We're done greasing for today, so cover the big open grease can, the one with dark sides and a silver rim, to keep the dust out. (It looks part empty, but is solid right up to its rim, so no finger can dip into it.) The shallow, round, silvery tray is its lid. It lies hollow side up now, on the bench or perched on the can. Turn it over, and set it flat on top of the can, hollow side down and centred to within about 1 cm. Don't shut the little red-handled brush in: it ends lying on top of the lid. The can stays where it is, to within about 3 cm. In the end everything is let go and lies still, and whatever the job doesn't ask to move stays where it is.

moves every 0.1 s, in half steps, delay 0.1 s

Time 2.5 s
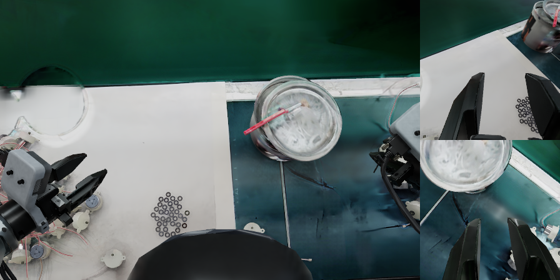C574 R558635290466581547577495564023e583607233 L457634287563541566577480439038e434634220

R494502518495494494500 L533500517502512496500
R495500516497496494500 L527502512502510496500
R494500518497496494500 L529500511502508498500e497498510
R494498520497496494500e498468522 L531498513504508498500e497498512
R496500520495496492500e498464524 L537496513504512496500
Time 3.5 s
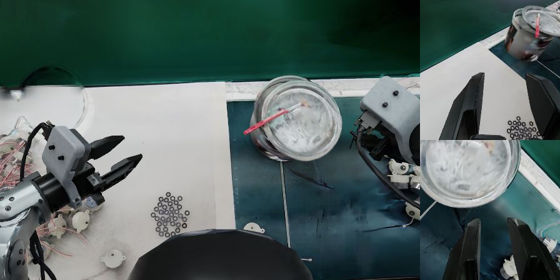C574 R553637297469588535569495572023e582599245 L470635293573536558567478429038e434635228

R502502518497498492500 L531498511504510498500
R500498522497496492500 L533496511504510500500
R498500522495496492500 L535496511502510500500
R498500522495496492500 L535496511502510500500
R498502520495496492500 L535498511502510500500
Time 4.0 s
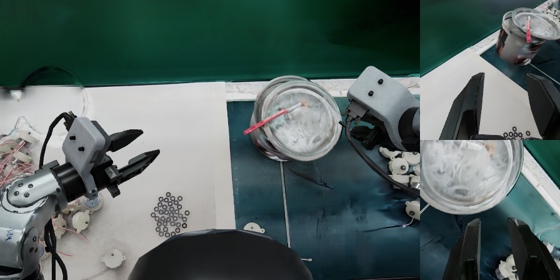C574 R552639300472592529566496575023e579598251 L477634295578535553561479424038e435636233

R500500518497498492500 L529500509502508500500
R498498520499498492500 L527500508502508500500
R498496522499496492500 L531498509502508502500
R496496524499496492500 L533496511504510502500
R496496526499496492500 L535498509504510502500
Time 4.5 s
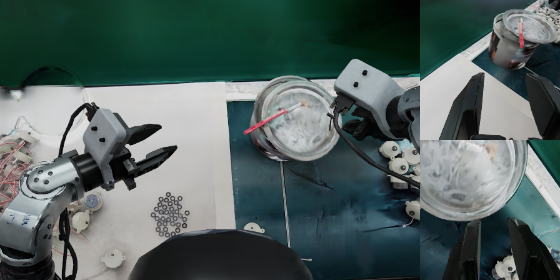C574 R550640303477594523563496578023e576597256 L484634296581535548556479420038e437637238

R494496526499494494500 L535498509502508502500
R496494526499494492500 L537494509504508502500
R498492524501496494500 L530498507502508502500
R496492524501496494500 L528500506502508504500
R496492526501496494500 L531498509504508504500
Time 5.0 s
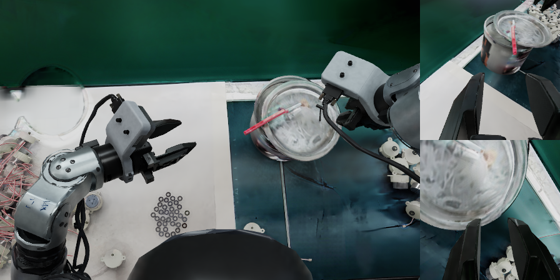C574 R549642305480596517559498580023e573597262 L490635298583536543552480417038e440637243

R492490527499494492500 L535496509504508504500
R494492528499494492500 L536500507504508504500
R494492528499494492500 L536500507503508506500
R494492528499494494500 L536500507503508506500
R494488526501496494500 L530498507504508504500
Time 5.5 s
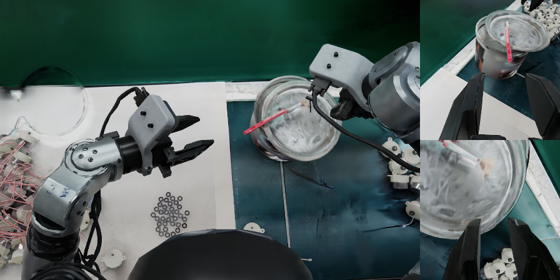C574 R547644309484598511555499584023e568596266 L498636299584539538547483414038e442636248

R496488526503496494500 L530500507503508506500
R494488526501496494500 L531500509503506508500
R491488529501494494500 L535498509505506508500
R491488529501494492500 L532502507503506510500
R494488528501494492500 L530502507503506510500
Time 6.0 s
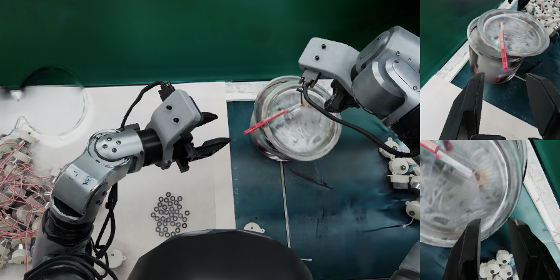C574 R546645312488599506552501586023e563596270 L504637300583543534544485411038e446635253

R494486526501494494500e475480516 L530500507503506508500
R496486524503496494500e475478514 L527500508503504506500
R494488520 L521498508505504506500
R490492517500496498500 L517498508505502506500e504486518
R490486521 L517498508505502508500
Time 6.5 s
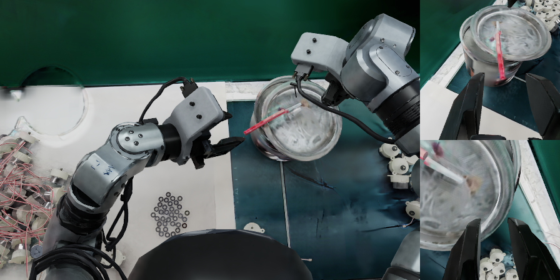C574 R545646315493600503549501587023e558594273 L509639301581548533543488410038e449634257

R490484521502496498500 L520494504505504506500
R494482522502496496500 L520494504506504505500
R494482522505496494500 L518496504504504504500
R496482520504498496500 L516494505506502505500
R496482520504498496500 L513492507506502505500
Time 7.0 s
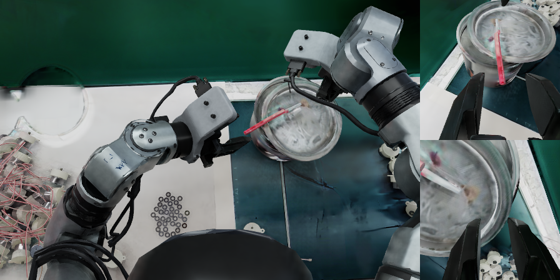C574 R544647316494600500547503588023e554595275 L512640302580552531541490409038e450633259

R494482520e479480506 L511492507506502505500
R494480520504496496500e479480506 L511492509506502505500
R495484514 L511492507506500505500
R495486514 L511492507506500505500
R495482516 L511490507506502503500e501486512
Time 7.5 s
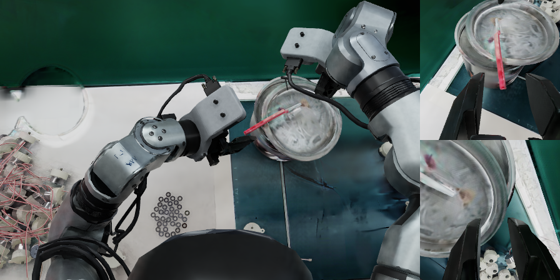C574 R544647318497600499545503589023e551594276 L514642302578554531541492409038e451632261

R493482515504498498500 L509490509506502503500e499484512
R492482517 L514490503506504503500
R494480518504498498500 L516490503506502503500
R496480518 L514488503506502503500
R498480518504498496500 L512490505
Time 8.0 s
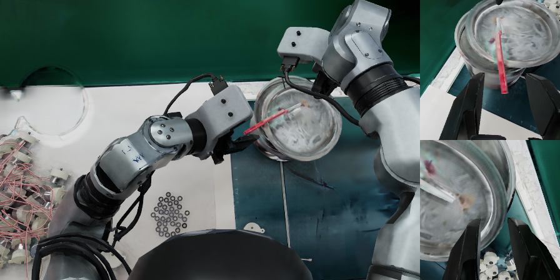C574 R543648318497600497545504589023e548595277 L515642303576557532542495409038e452631262

R496480518504498496500 L512490505506502503500
R498478518506498497500 L512488505
R501476516506498497500 L507486507506502501500
R501478514506498499500 L503486506e495488508
R501478514506500499500 L503486506
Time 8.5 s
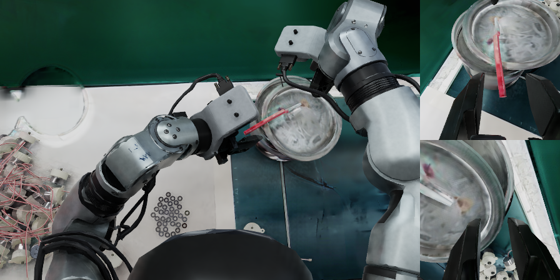C574 R542648319498600496543505590023e546595278 L516643303575558532542496409038e453630263

R499478512508500499500e494480499 L506484503
R501478512508500499500 L508484503
R497488506 L504486502
R500496504 L504490502
R502496504 L502494500
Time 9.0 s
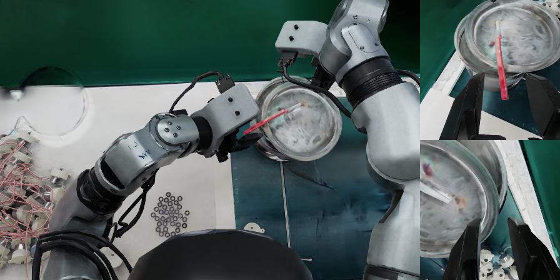C574 R543645320498600498543502590023e545593278 L516642304575557532541497409038e452629264

R498496502 L500496500
hold
hold
hold
hold
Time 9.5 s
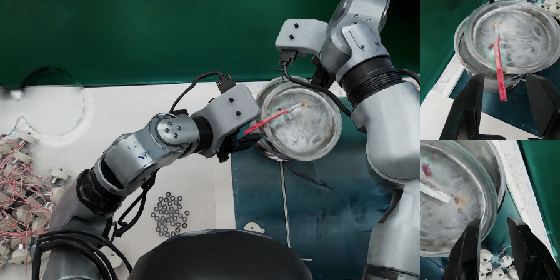C574 R542645321499600498543502590023e545593278 L517641303576557532540497409038e452629264

hold
hold
L502506502
L502510502
L502514502
L498520502
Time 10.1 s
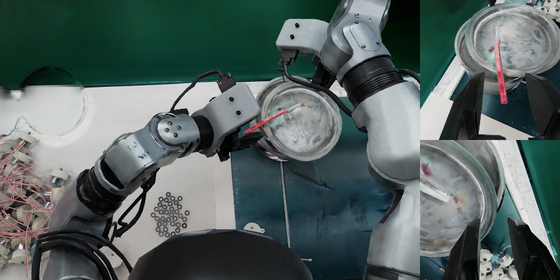C574 R542645321499600499543502590023e545593278 L517641304576556532540498409038e452629264

L498520502
L498520502
L500518502
L500516502
L500516502
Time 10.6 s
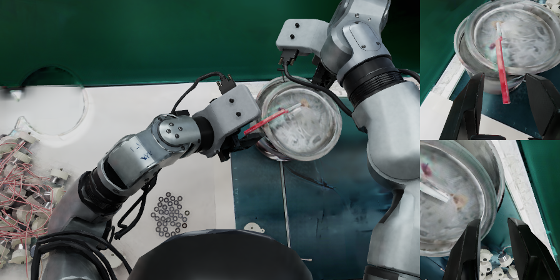C574 R542645321499600499543502590023e545593278 L517643304576556533541498409038e452630263

L502516500
L502518500
L502518500
L502516500
L502516500
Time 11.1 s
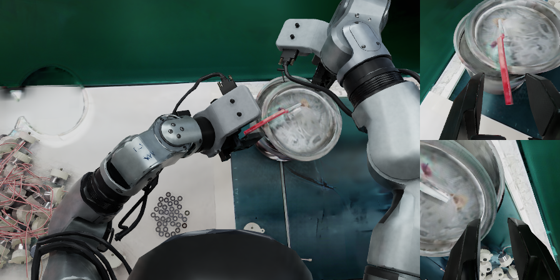C574 R542645321499600499543502590023e545593278 L517645305576556533541498409038e452630263

L502516500
L504516498
L502514498
L502512498
L500510500
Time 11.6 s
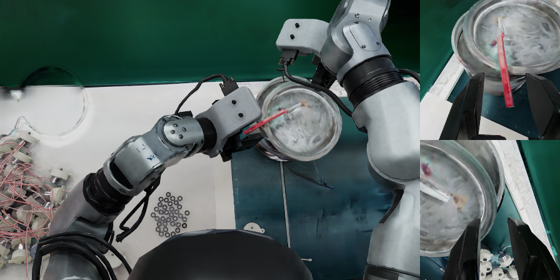C574 R542645321499600499543502590023e545593278 L518646305576556533541498409038e452630263

L500510498
L500510498
L500508498
L500506498
L500504498
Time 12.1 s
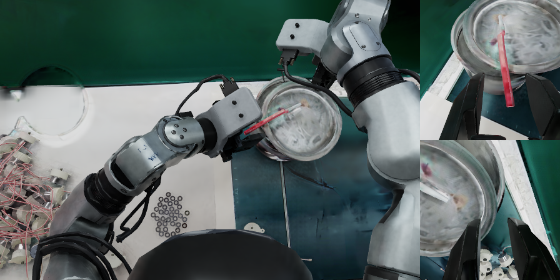C574 R542645321499600499543502590023e545593278 L518647305576557532541498409038e453631262

hold
L498502500500500500462
L498502500500500500463
L500500500500500500477
L500500502500500500495
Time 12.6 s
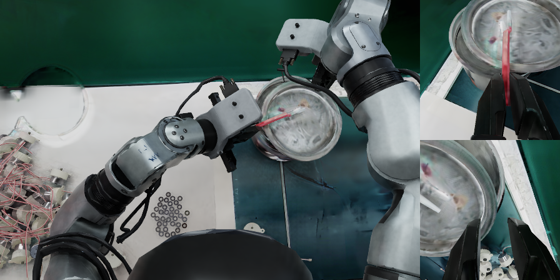C574 R542645321499600499543502590023e545593278 L518648305576557532541497409006e453631262

L500498502500500500495
L500498502500500500495
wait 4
L492492495
L483486488
L477478484
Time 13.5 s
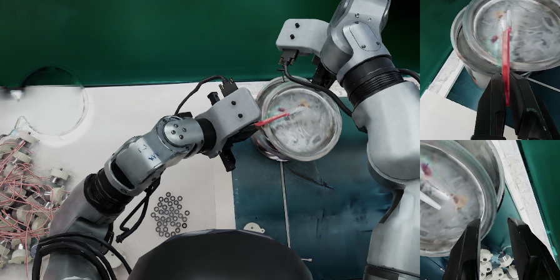C574 R542645321499600499543502590023e545593278 L516647305575558532541498409006e452631262

L479476482
L483482484
L479486484
L475490484
L473490482
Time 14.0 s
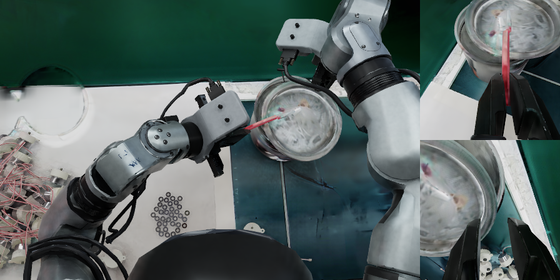C574 R542645321499600499543502590023e545593278 L511644302575558533541498409006e448630261

L474490480
L476490480
R498504500 L476490480
R498508500 L476492480
R498510502 L472492479
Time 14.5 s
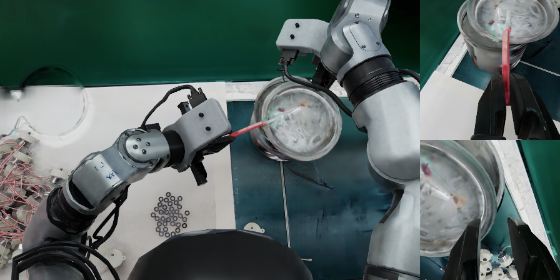C574 R542645321499600499543501590023e545593278 L506642298575557532541498409007e443630257

R496514500e488502503 L472494481
R496516498 L475492482
R498516498 L475494482
R498514500 L477494482e470488477
R498512500 L477494484e470486477
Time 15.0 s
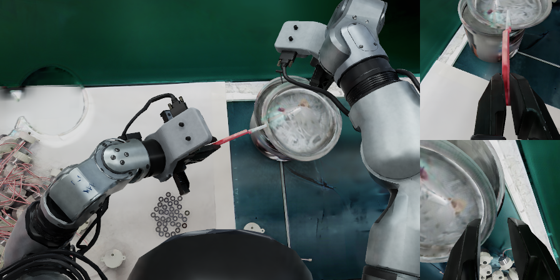C574 R542647321498600499543501590023e544594278 L499641294575558532541497409007e438629253

R500514498 L481492484
R498514498 L485494485
R498514498 L483496486
R500512496 L487496489
R500512496 L487496491
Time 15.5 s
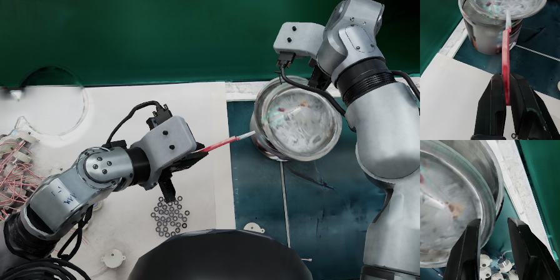C574 R542648321499600500543501590023e544594278 L496640292575557532541497409007e433627249

R500512496 L489496491
R500510498 L487498491
R498510498 L489498491
R498510498 L489498493
R498510496 L491498493
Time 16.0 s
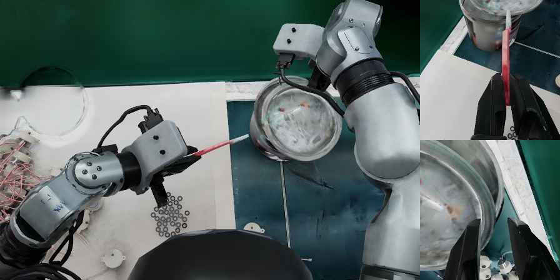C574 R542649321499600499543501590023e543595278 L493640290576557532541497409007e431626246

R498510496 L491500493
R498510496 L493500493
R500510496 L493500493
R500510496 L493500493
R500508498 L491500493
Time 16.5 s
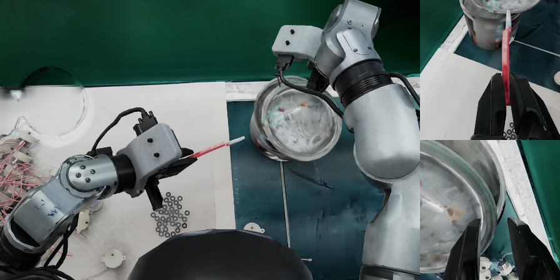C574 R542650321499600499542501591023e543595278 L492639289576557532541497409007e430625245

R500508498 L491500493e487488487
R500508496 L491500493e487486487
R500510496 L493500493
R500510496e490502501 L495500494
R500510498 L492500495
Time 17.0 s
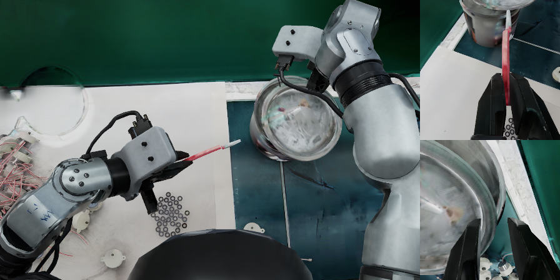C574 R542650321498600500543501590023e543595278 L490639288576557532541497409007e428624242

R500510496 L492500495
R500510496 L494502495
R500510496 L496502498
R500510498
R500510496
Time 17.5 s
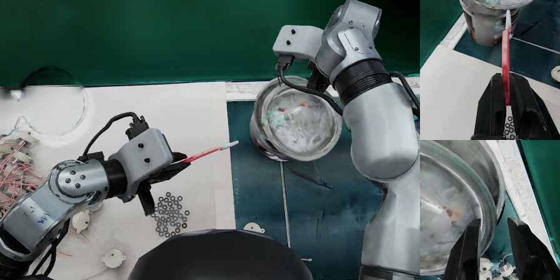C574 R542650321498600500543501590023e543595278 L490639288576556532540497409007e428623241

R500510496
R500510496
R500508496
R500508498
R500508496
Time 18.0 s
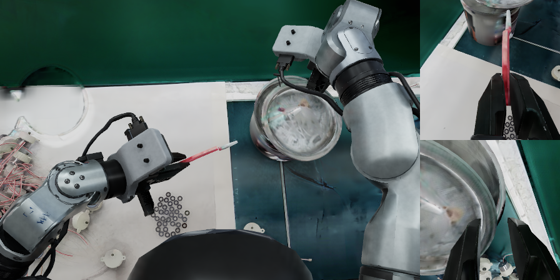C574 R542650321498600500543501590023e543595278 L489639288576556532541497409007e428623241

R500508498
R500508496
R500508496
R500510496
R500506496498500498477
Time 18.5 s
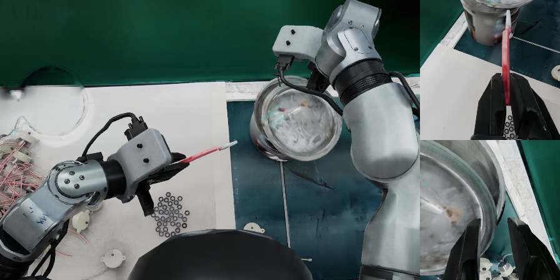C574 R542650321498600500543501590023e543595278 L489639288576556532541497409007e428623241

R500504496498500498477
R506504505502500496489
R505504506502500496492
R505504506502500496492
R503504506504500498493
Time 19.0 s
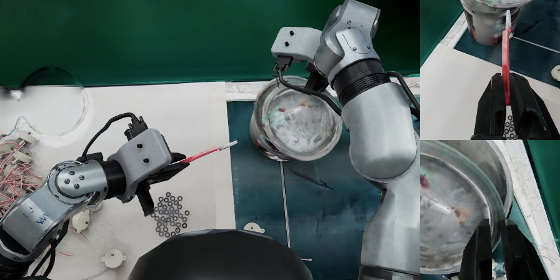C574 R541650320497600496544505590008e543595278 L489639288576556532541497409007e428623241

R503504506
R503504506
R505504506
R505504506
R505504506
R505504506
R505504506
R505504506
R505504506
R506492505
R506480505
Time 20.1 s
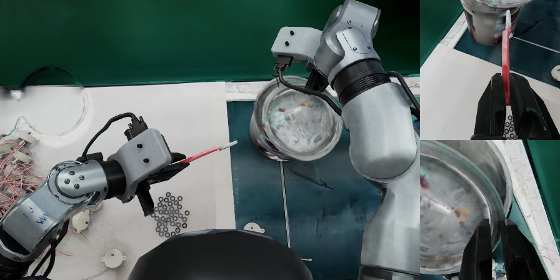C574 R541650320497600497544504590008e543594278 L489639288576556532541497409007e428623241

R506470503
R506462501
R506464501
R506464499500498498494
R506462499
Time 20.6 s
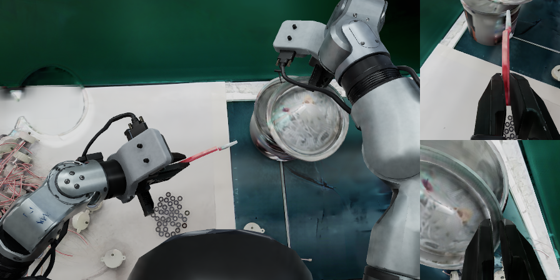C574 R541644320497600498543503590005e545590278 L489639288576556532541497409007e428623241

R506460497500496500495
R505460494
R504470496
R502470496504486504496
R503468494503474510497
